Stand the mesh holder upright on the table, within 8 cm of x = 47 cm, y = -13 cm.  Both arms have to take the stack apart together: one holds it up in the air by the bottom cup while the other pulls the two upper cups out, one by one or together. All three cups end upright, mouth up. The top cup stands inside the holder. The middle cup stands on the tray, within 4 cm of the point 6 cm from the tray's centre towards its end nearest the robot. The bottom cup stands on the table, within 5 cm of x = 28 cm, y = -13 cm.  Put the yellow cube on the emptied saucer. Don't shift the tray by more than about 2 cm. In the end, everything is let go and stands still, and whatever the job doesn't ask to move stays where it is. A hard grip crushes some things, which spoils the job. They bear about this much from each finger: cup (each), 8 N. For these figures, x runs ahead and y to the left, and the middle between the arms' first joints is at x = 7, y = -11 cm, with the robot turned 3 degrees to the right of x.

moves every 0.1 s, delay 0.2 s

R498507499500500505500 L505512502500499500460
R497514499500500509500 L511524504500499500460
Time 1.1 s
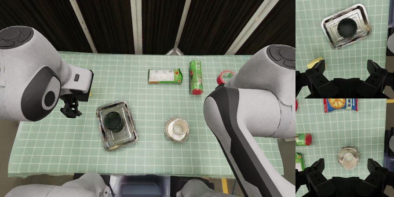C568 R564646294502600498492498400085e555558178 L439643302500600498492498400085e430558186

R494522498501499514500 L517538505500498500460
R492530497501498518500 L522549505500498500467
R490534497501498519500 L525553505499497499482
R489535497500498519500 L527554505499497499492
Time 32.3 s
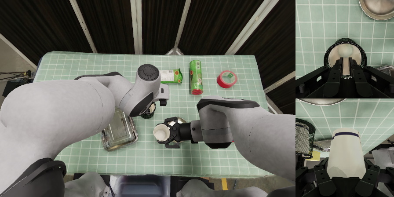C568 R513691281413548501499500400063e560552231 L500694316499600500499500400009e447555245

L514428479
L523436461500501497500
L528459450500502497495
L528480446499502497514
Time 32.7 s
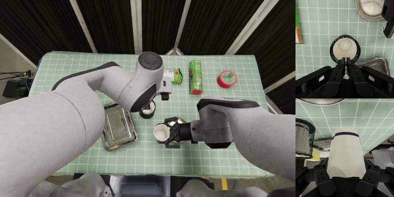C568 R513691281413548501499500400063e560552231 L500676315497600500500500400005e444552232

L525495446499500497500
L518503459498499497500
L518503460498499497492
L520501460498499497486
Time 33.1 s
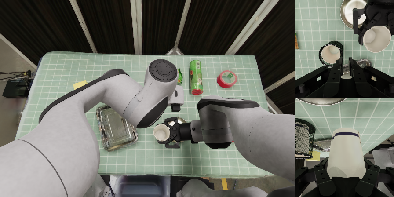C568 R513691281413548501499500400063e560552231 L508667300497600501498501400016e441550218

L523498455499499497487
L520497461499499497500
L517507466
L513516472499498498500
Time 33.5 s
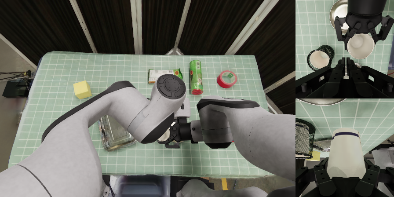C568 R513691281413548501499500400063e560552231 L512667290498600500497500400005e439551214

L511520478499498497495
L511524486499498497514
L511524492499499496500
L511521495498499496500
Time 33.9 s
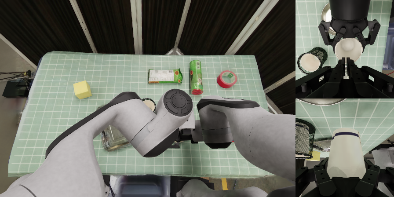C568 R513691281413548501499500400063e560552231 L514670282496600501498501400003e439551211

L512521497498499496492
L513521497498499496486
L514520498498499496486
L513517498498499497500
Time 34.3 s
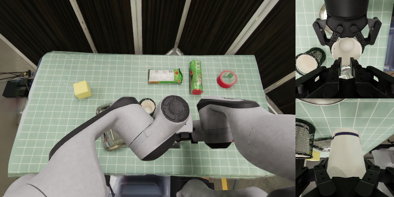C568 R513691281413548501499500400063e560552231 L513674281497600502498502400012e439551211

L513517498498499497500
L513517499498499497500
L512518499498499497495
L512518499498499497514
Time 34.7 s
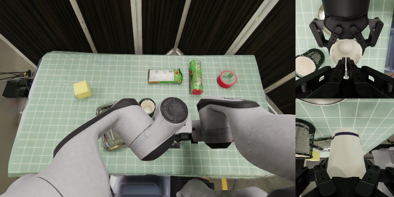C568 R513691281413548501499500400063e560552231 L514677281497600501498501400005e440551213

L511516500498499497500
L511513500
L511511500499499498492
L511509500499499498486
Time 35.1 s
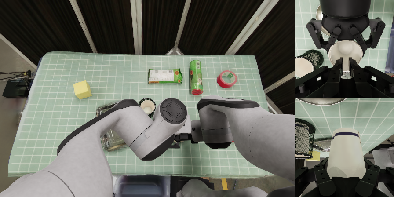C568 R513691281413548501499500400063e560552231 L514679280498600501498501400016e441551215

L511509501499500498487
L510509501
L509508501
L507506501
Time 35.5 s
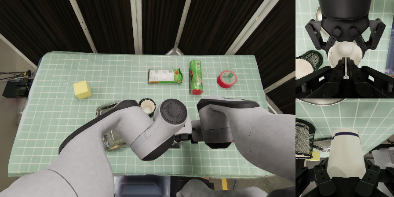C568 R513691281413548501499500400063e560552231 L515680280498600501498501400005e442551216

L505503501
L504500501
L503497501
L502497501
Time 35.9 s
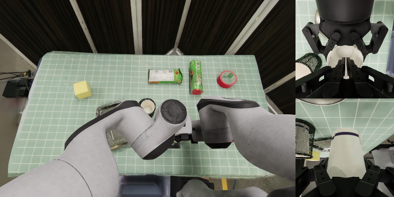C568 R513691281413548501499500400063e560552231 L516682280499600499498499400005e443551219

L500497500
L498498499
L498499499
L497499499
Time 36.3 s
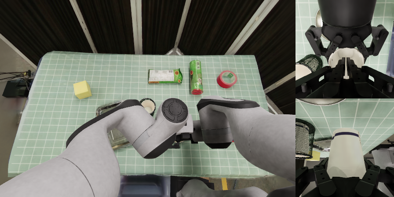C568 R513691281413548501499500400063e560552231 L517682281500600500498500400005e444551219

L497499499
L497499499
L498499499
L498499499
L498499499
L498499499
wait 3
L499499500501500500514
L499499500501500500508
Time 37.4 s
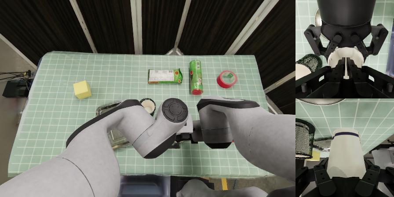C568 R513691281413548501499500400063e560552231 L517682281500600499498499400005e444551219

L499499500501500500507
hold
hold
hold
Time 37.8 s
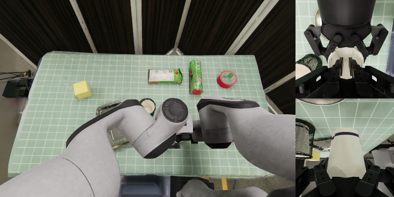C568 R513691281413548501499500400063e560552231 L517682281500600499498499400013e444551219

hold
hold
hold
hold
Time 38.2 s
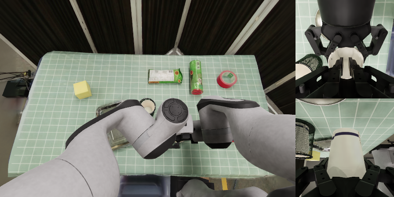C568 R513691281413548501499500400063e560552231 L517681281500600500498500400013e443551219

hold
L500500501500500500530
L501500501500500499530
L501500501500500499529
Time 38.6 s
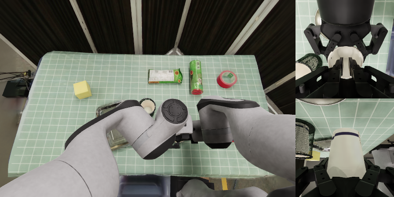C568 R513691281413548501499500400063e560552231 L517681280499600500498500400013e443551218

L501500501500500499517
L501500501500500499505
hold
hold
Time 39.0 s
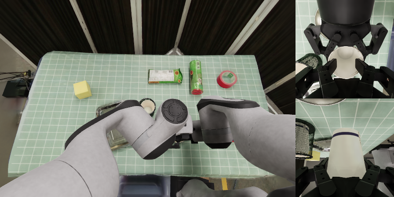C568 R513691281413548501499500400063e560552231 L517681280499600500498500400042e443551218

hold
hold
hold
hold
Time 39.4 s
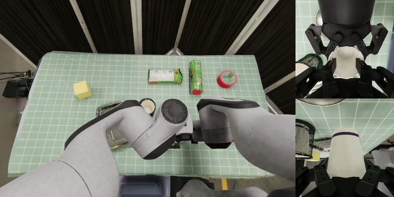C568 R513691281413549501499500400063e560552231 L517681281500600500499500400042e443551218

hold
L500497499
L500493499
L500488499
L500483498
L500476497
L500471497
L501460496
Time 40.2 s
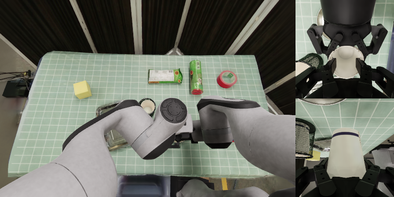C568 R513690281413549501499501400063e560552230 L517680281501600501499501400042e442551217

L502452496
L503455496
L503453495
L502452494
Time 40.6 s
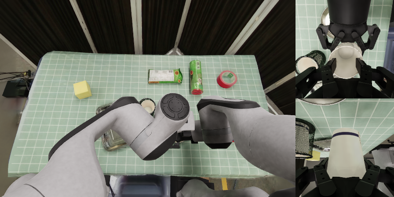C568 R513691281413549501499500400063e560552230 L516670282500600501500501400042e439551210

L502450494
L503460495
L491466496497496501500
L478473496497490501500
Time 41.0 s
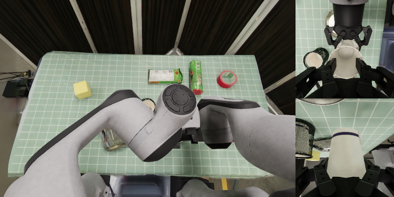C568 R513691281413549501499500400063e560552230 L516657282500600502500502400042e434552203

L465486497497484501500
L457496498498481501500
L457505497498482501500
R492502495 L455511496499481501500
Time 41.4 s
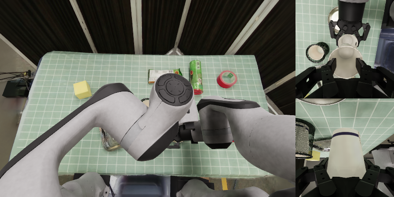C568 R513691281413549501499500400063e560552230 L510650282500600501509501400042e431554198

R485504491 L454512495499479501500
R481505488 L458510496499481501500
R473506485 L457510497499480501500
R469508483 L456510497500480500500
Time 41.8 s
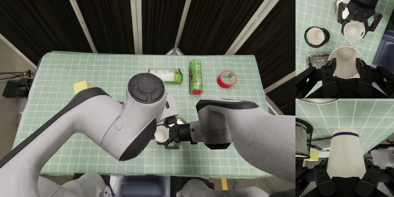C568 R510691279412548500500499400063e559552230 L496654283499600499529500404042e428556190

R470509483 L460509497500481500500
R472514482502501498500 L458510497500481500500
R475517484503501498500 L457510498500480500500
R479518486503501498500 L461509498500481500500
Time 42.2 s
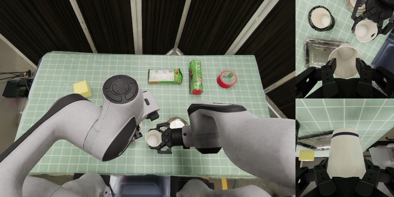C568 R502692274412547499500497400063e557552230 L485657284499600499544499410042e427559185

R487528491503500497500 L462514499500479501500
R494537496502500497500 L462519499500477501500
R499536500502501497500 L471517500501482501500
R499535503 L478525500501481501500
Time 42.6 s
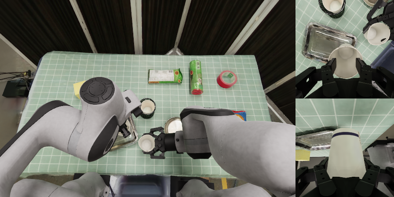C568 R496694269412547500500498400063e553553232 L473661284499600498561499421042e428562180

R498533506 L484532500501479500500
R496527508 L490528500500482500500
R496521508 L494534499499482501500
R496516508 L499540500499481501500
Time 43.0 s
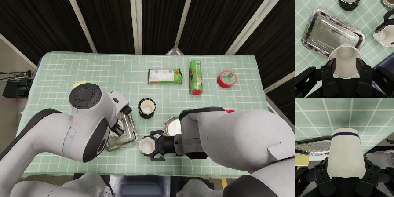C568 R496700268412548500499498400063e549555239 L465669284500600499575499434042e431562179

R496513508 L503541501498482502500
R497511508503500499500 L504542501497487502500
R497510507503500499500 L506539501496491501500
R497510505 L507535501496494500500
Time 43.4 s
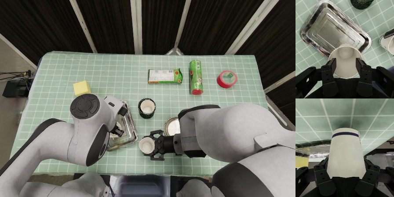C568 R496703269412548500499498400063e546557243 L462680284499600502586501450042e434560183

R498509502 L505533498495495500500e518482547
R499506501 L503530495495496501500e517486541
R500503500 L502524494495497501500
L502521494496498501500
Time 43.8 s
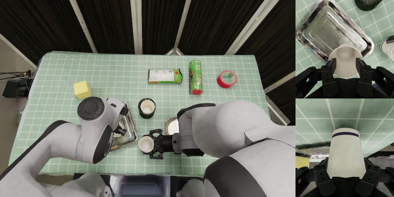C568 R495705270413549501499500400063e545558245 L464686285500600502589500454042e437556191

R500498501 L502520494496499501500
R501498500 L502520494496500501500e511493527
R501498500 L501520494496500501500
R501498500 L502521493495501500500
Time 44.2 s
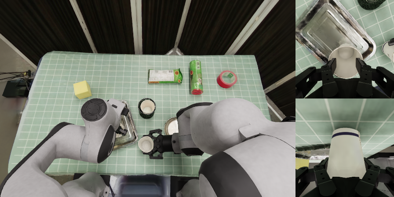C568 R495706270413549500500500400063e544559246 L464689285499600502590501456042e441555195

R501498500 L502520493495501500500
R501498500 L502517493495501500500
R501498500 L503515493495501499500
R501498500 L503513493495501499500
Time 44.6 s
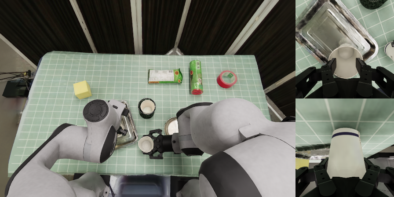C568 R495706270413549500500500400063e544559246 L463692286499600502590502457042e443554197

R501498500 L503511493496501499500
R501498500 L503511493496501499500
R501498500 L503509495496501500500e501496516
R501498500 L503506497e497496514
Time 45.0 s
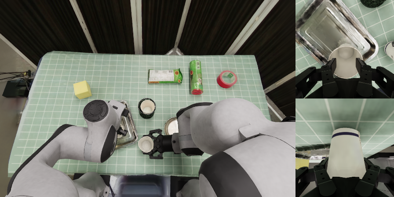C568 R495706270413549500500500400063e544559246 L463693285499600501590501457042e444554199

R501498500 L504502500
R501498500 L504499503
R501498500 L505496505
R501498500 L505495505
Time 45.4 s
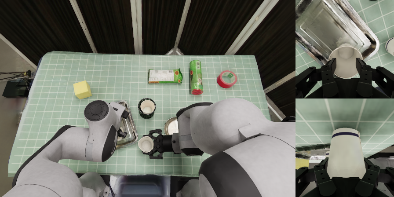C568 R495706270413549500500500400063e544559246 L463696283499600497590499457042e445553203

R501498500 L504496504
R500498500 L502497501
R500498499
R500498498
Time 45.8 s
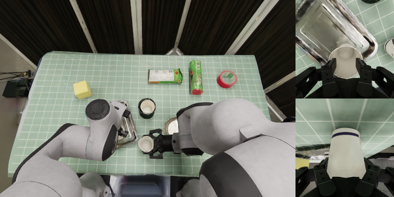C568 R495706270413549500500500400063e544559246 L464695284500600497589499455042e444553204

R500499498 L498500499
L498500499
L498500499
hold
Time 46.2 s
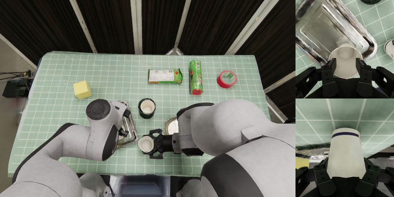C568 R495705270413549500500500400063e544558246 L465695284499600498590499456042e444553204

hold
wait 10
R500500500500501500523 L499499501501500500486
R500500500500501500523 L499499501501500500486
R500500500500500500522 L500499500501500500486
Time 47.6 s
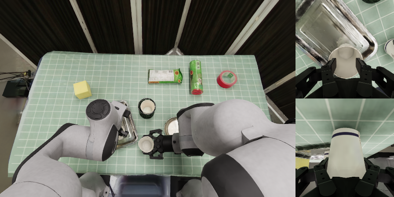C568 R495705270413549501499500400063e545558245 L464695284499600497590499456042e444553204

R500500499500500500510
L502498500e498500497
L502498500e497500497
R500500500 L500500500500500500500
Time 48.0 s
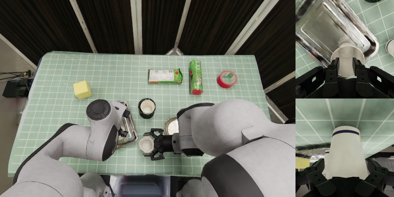C568 R495705270413549501499500400085e545558245 L464696284498600497590500456028e445553203

L500500500
hold
hold
hold
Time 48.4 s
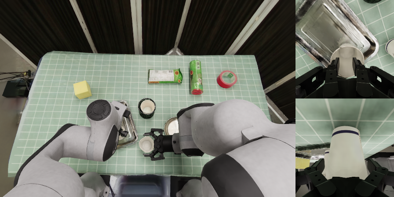C568 R496705270413549501499500400085e545558245 L464695284498600498590501456028e445553203

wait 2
R512493501 L501487500500497500500
R524487502 L501473501500495500500
R536480502 L497462507501491500500
R544474502 L492455513503488500500
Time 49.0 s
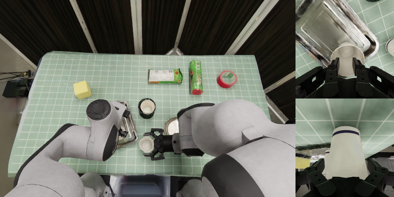C568 R496705270413549501499500400085e546558245 L464695283498600496590500457028e445554201

R547471502 L488454517503486500500
R547471503500500499500 L479468524503486500500
R546473504500499497500 L471483530502487501500
R545474504500499495500 L466496535500488502500
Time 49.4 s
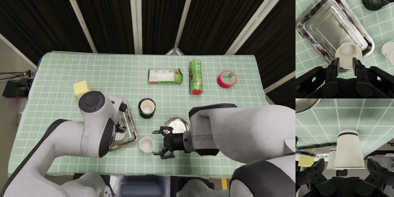C568 R508699272413549501498500400085e554554238 L462683286500600497594499466028e446558190

R545476505501499494500 L465505537498488501540
R545477506501499493500 L467509540498488500540
R546478506501499493500 L470513543498489499540e497477574
R547479506501499492500 L471515545497489499540e491478578
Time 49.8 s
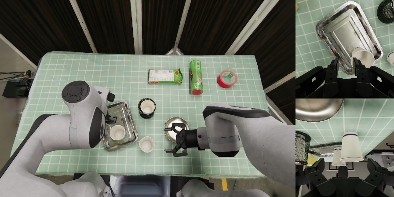C568 R522693274415553501498499400085e564551224 L452679294499600500597501477035e450558190

R548480506501499491500 L472516546497490499532
R548481507500500491500 L472517546498490499519
R549480509500500491500 L473517547498489499507
R550480510500499491500 L473518547498489499500
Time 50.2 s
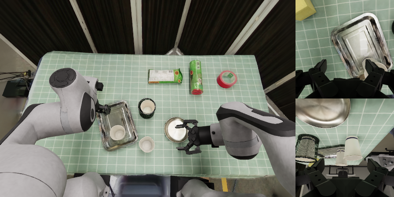C568 R534687276419559501498500400085e568551211 L442679305499600500599501488081e451554204

R551480510500499491500 L473518547499489499500
R551480509499498492500 L473518548499489498500
R551480508498498492500 L473518548499489498500
R552480507498498492500 L472518548499489498500
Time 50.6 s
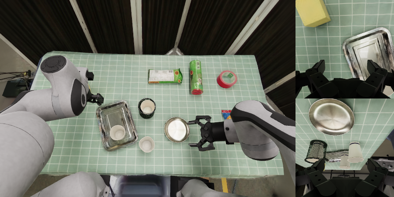C568 R548681280425566503497502400085e568552201 L432681315498600500600502498085e447551219

R552480506497498491500 L471519548500489498500
R553481505497498491500 L470520549500489498500
R553481505497498491500 L469521548500488498500
R553481504497498491500 L469522548500488498500
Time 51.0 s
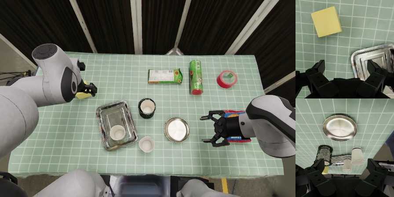C568 R561675283430572504497503400085e567552198 L424682326498600499600502508085e439551231

R550483503496498492500 L470523545500489498500
R545485501496498492500 L474523540500490498500
R539489499496497493500 L477523535500491498500
R531494497495497495500 L483521527499493499500
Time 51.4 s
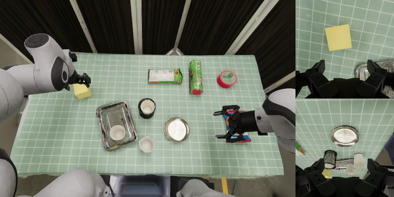C568 R573669286436576505496504400085e567552197 L415683337499600500598501518085e430553241

R527496496495497495500 L487523520499494499500
R526499495494498496500 L491525514499495500500
R525500494494498496500 L492526511499495500500
R525501494494497496500 L493526510499496500500
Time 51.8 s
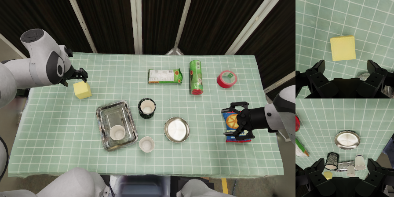C568 R580665288439579506497505400085e567552197 L411685343501600500597499524085e424555247

R524501494494497496500 L493526511500496500500
R524502494494497496500 L493526512500496501500
R524503494493497496500 L494526512501496501500
R523504494493498496500 L495526512501496501500
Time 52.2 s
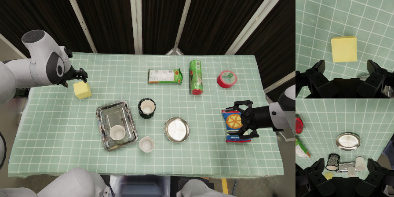C568 R583664289440580507497506400085e567552196 L410688344501600499596499527085e422556250

R520505493493498496500 L496523511501497500500
R518506493493497497500 L497521510
R516507492493497497500 L497519510
R516508492493497497500 L497518510
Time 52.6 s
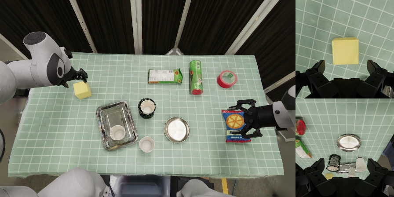C568 R585663289441581507496506400085e567552196 L409690344501600499596499529085e421557251

R515508492493497497500 L497517510
R515508492493497498500 L497517510
R513507494494498498500 L498517508
R510507497496499499500 L500515505
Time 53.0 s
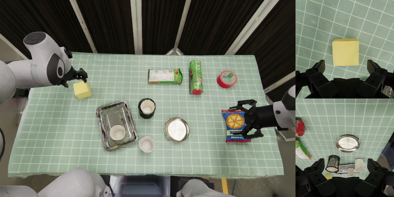C568 R586663288442581505497504400085e567552197 L409690345500600500596500529085e420557252

R506506499497499499500 L501510502
R502503499 L501504500
L500499499
R498498500 L499495499
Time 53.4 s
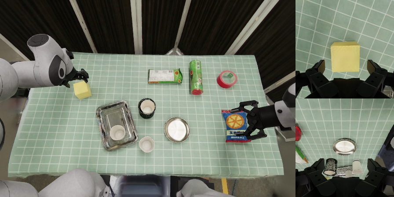C568 R589665287443582501498499400085e567551201 L409695347501600500595499530085e418559256

R497498500 L499495498
R497498500 L499495497
R497498500 L500496497
R497498500 L500496496
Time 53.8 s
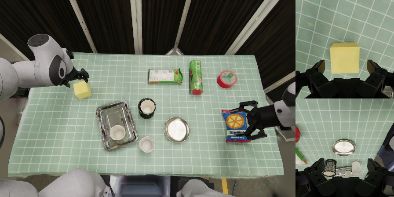C568 R589665287443582500498498400085e567551202 L409695348501600500595499530085e417560256

R497498500 L500496496
R497498500 L500496496
R498498500 L500497496
R498498500 L500499495
R498498500 L501500495
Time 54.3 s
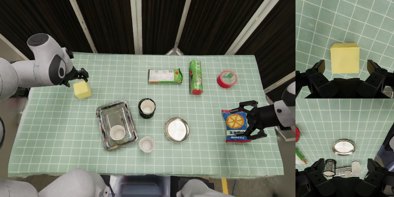C568 R589665287443582499499499400085e567551202 L408695348501600500595499530085e417560256

R498498500 L501501496
R498499499 L501501497
R498500499
R498501498
